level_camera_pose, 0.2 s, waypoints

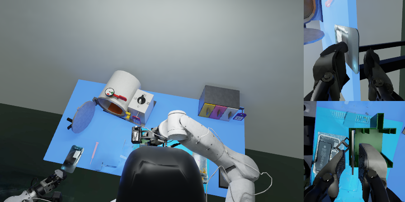R -15 951 307, -50 86 1, 1 -1 100, 17. L -453 1153 191, 65 38 66, -13 91 -40, 20. Camera 1167, 1 87 48, 100 -1 0
R496738327450586501501499600017 L387788298565538566487591460020

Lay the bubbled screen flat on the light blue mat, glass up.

R497740327450587501502499600016
